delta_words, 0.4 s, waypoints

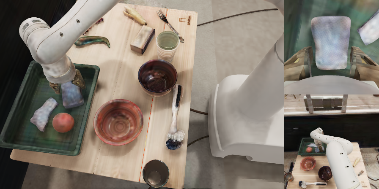R -265 727 403, 0 100 -1, -97 0 -23, 79. Camera 760, 0 89 46, 100 0 0

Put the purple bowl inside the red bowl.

R right 14 up 80 away 3 tipaway 0 close 5
